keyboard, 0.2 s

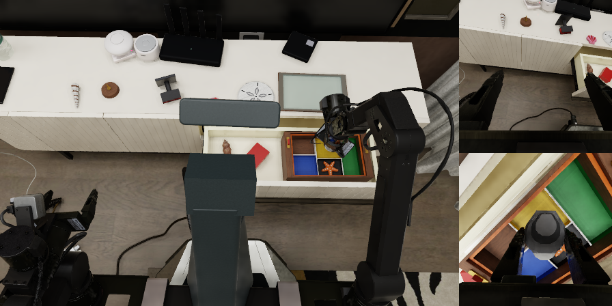R 327 935 387, 24 94 23, 72 -2 -69, 50. L -338 693 167, 3 41 91, 99 -14 3, 101. Camera 1069, 1 93 36, 100 -1 0

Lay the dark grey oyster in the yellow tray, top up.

R> a2 f3 s1 x6
